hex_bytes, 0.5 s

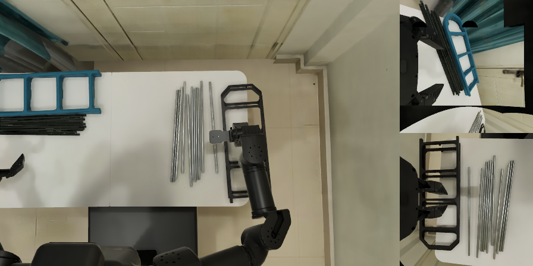R 155 1353 103, 0 100 0, -8 0 100, 35. L -761 1312 54, 29 59 76, 93 3 -37, 108. Camera 1434, 0 100 9, 100 0 0

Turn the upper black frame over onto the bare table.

7BB7F2A32803806808AE68E29688506C089D8620FE
